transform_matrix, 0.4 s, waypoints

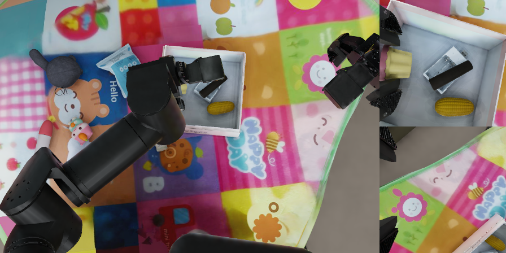R 427 -318 193, 2 -1 -100, 83 56 1, 82. L 508 41 42, 22 -15 -96, -97 -11 -21, 52. Camera 160 43 1133, 22 -2 -98, -10 -99 0
right matrix: -0.563 0.826 0.021 0.427 0.826 0.563 -0.008 -0.318 -0.018 0.013 -1.000 0.193; gripper: 0.082
left matrix: 0.071 -0.972 0.225 0.508 -0.983 -0.106 -0.149 0.041 0.169 -0.210 -0.963 0.042; gripper: 0.052

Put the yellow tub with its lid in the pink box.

right matrix: -0.562 0.827 0.023 0.427 0.827 0.562 -0.008 -0.318 -0.019 0.014 -1.000 0.193
left matrix: 0.071 -0.972 0.224 0.507 -0.982 -0.107 -0.156 0.039 0.176 -0.209 -0.962 0.034; gripper: 0.064
